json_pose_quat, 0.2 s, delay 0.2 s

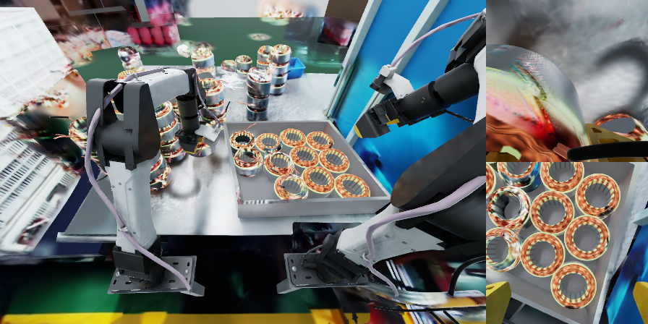R 276 -345 284, 42 21 -88, 42 -91 -1, 94. L 375 161 104, -14 4 -99, -95 28 15, 25. Camera -75 1 567, 64 -2 -77, -2 -100 1
{"right": {"position": [0.276, -0.345, 0.284], "rotation": [0.059, -0.947, -0.208, -0.237], "gripper": 0.094}, "left": {"position": [0.375, 0.161, 0.104], "rotation": [0.046, 0.597, -0.799, -0.057], "gripper": 0.025}}

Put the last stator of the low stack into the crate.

{"right": {"rotation": [0.059, -0.947, -0.209, -0.238]}, "left": {"position": [0.385, 0.158, 0.145], "rotation": [0.015, 0.596, -0.802, -0.021], "gripper": 0.000}}
